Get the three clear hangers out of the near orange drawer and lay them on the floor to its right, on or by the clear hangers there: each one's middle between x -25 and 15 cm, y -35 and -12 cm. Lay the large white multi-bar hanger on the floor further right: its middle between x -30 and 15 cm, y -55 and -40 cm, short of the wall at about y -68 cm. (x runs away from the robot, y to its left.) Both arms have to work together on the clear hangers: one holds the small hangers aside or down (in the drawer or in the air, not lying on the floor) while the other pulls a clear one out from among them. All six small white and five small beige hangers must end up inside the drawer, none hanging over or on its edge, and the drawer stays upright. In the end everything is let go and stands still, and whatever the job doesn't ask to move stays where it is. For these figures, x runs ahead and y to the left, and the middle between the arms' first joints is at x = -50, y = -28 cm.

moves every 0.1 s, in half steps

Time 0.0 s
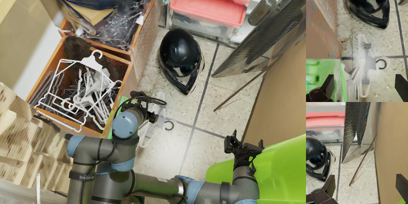C571 R586725298531554578593499464087 L492764334516588545594501465087

R501458489498506507460 L472476497500494513460
R501418477498512511460 L441452494500488525460
R496384470495516516460 L424432494501482535460
R493388473497514516460 L428434493501482534460
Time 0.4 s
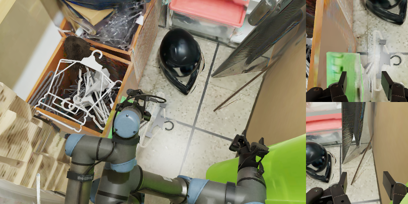C571 R585711295532557575590505457051 L482755333499589546595516472048

R487386479495512516462 L437434496500484532471
R484386482496510514471 L442434496499486530479
R479384488494506515482 L451434504499486528495
R478386491496502512500 L456434508498486526500
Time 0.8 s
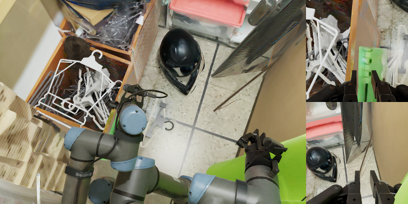C571 R582690292531562572587512452017 L472744332478587544592533481023

R482386496497498509500 L470432523497488522500
R482386498498496507500 L479432532494488519500
R499386509504496501500 L494434557483486512500
R510388516509494497500 L500434574475482506500
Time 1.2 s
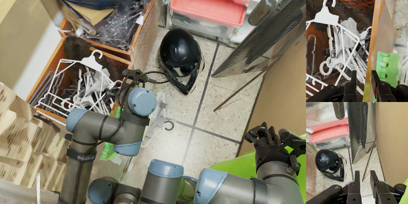C571 R580669292527563573588515454017 L469731340465587536590542486023

R525400525520498489500 L500440580468482498500
R530410528524502483500 L493446572468482492500
R536418526529510480500 L479452556466480486500
R531418523530512477500 L469454546468480486500
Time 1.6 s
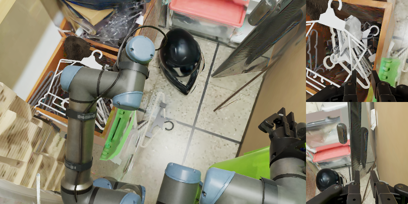C571 R585652297535548581588513454017 L467721352467594513593534489023

R529424518530514477500 L457458529468478486500
R524428515530514477500 L454460520470480485500
R513456508518510485500 L469476508482486489500
R506480504508504493500 L487492504492496496500
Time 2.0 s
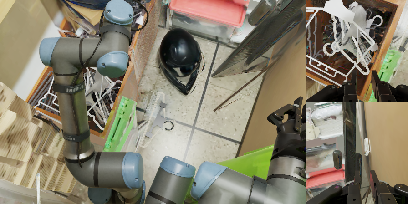C571 R589641299545530584586510450017 L460715355474596494597525494023

hold
hold
hold
hold
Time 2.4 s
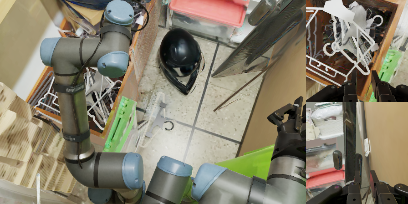C571 R589641300545530584586510450017 L460716355474596494596526494023

hold
R500488500501502497500
R505456503505504490500
R510408505511508477500
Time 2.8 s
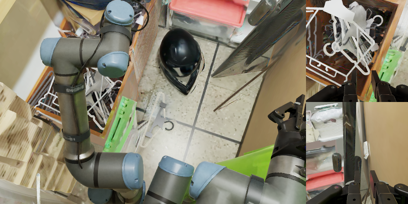C571 R589636300548527584586508449017 L460716355474596494596526494023

R507366508516508465500
R487336519519506456500
R459324535517500450500
R427332554514492447500
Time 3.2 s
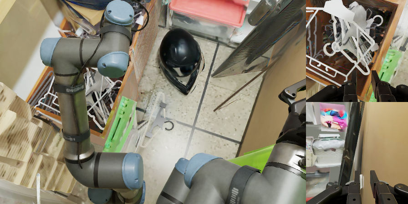C571 R585607305554503584584489447017 L460716355474596494596526494023

R397362575505484446500
R374408595494478451500
R364462611482474458500
R370518616472472467500
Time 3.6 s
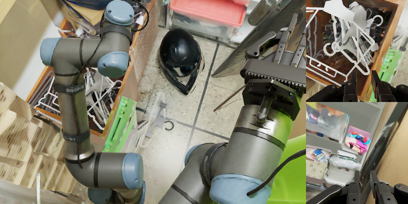C571 R563592322540493591583462460017 L460716355474596494596526494023

R385564610466474475500
R404596598463476483500
R433604575463482491500
R457594553469488496500
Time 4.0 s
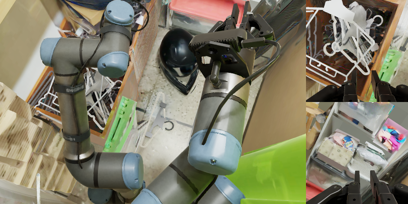C571 R546609339527511596583446483017 L460716355474596494596526494023

R476564529480494498500
R491530511491498499500
R498506501
hold
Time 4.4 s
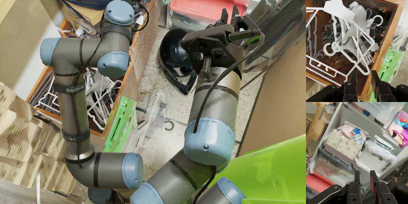C571 R544614342526517595582445488017 L460716355474596494596526494023

hold
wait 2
L497504503
L491520510
L480544515
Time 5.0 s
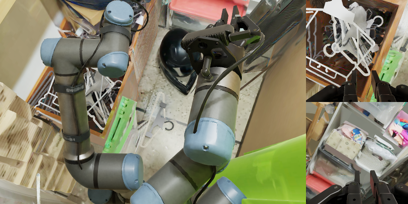C571 R544614342526517595582445487017 L459718356474596494596526494023

L470570517
L463590515
L461604509
L460610501
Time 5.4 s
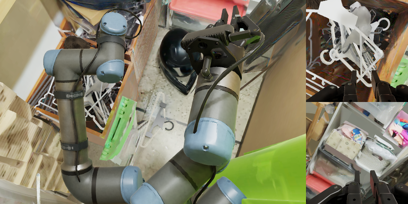C571 R544614342526517595582445487017 L453734359474596494596526494023

L465604495
L472588491
L481558494
L490526495
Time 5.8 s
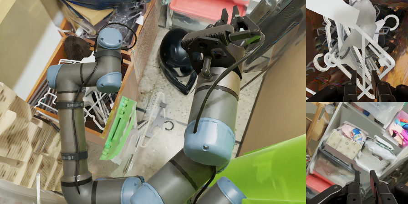C571 R544614342526517595582445487017 L448748357474596494596526494023

L496506499
hold
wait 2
L497512499
L497524497
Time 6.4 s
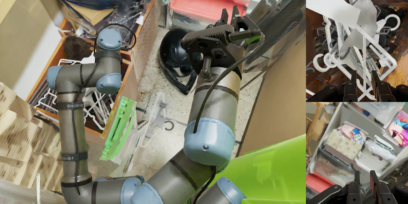C571 R544614342526517595582445487017 L448750357474596494596526494023

L497526497
L495524497
L493526498
L491530499
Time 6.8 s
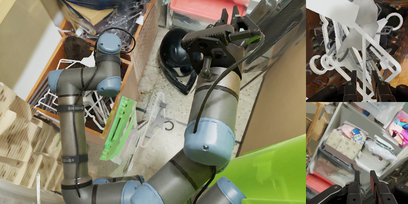C571 R544614342526517595582445487017 L447755357474596494596526494023

L493524498
L494518500
L497512499
L498508501
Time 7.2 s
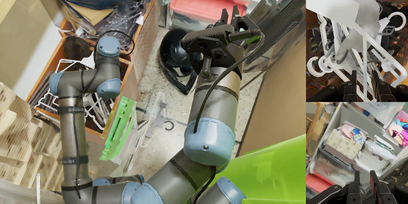C571 R544614342526517595582445487017 L446758356474596494596526494023

hold
hold
L500500500500500500476
L500500500500500500476
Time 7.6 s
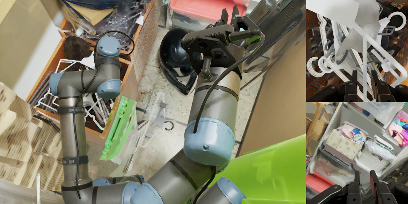C571 R544614342526517595582445487017 L446758356474596494596526494006

L500500500500500500478
L500500500500500500493
L500500500500500500493
L500500500500500500493
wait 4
L501458497502502499493
L505418496504504499493
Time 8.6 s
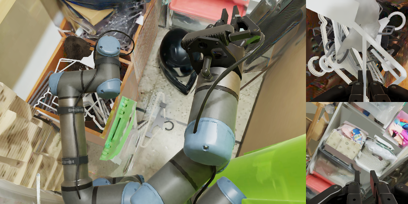C571 R544614342526517595582445487017 L446755356474596495596526493006

L527400485511518496493
L548418473517528494493
L567430461521536495493
L569432460521534495493
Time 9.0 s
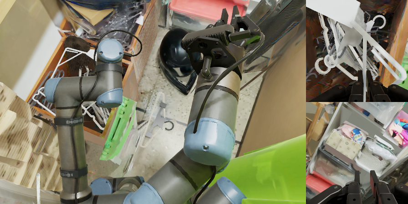C571 R544614342526517595582445487017 L454739351477597509595525480006

L573434459523534494493
L573436459523534494493
L574438456523534494493
L572438457521536495493
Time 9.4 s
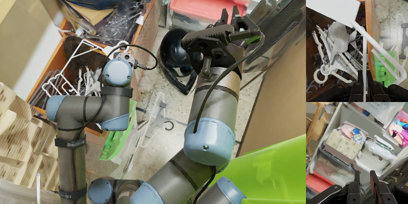C571 R544614342526517595582445487017 L467728344484595528590526464006

L574440456521536495493
L574438456521536495493
L576438455523534494493
L574438456523534492493
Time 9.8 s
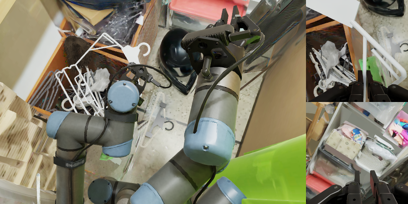C571 R544614342526517595582445487017 L480717336495590543581529448006

L576438455523534492493
L576438455521536495493
L576438455523536494493
L575438454523534494493
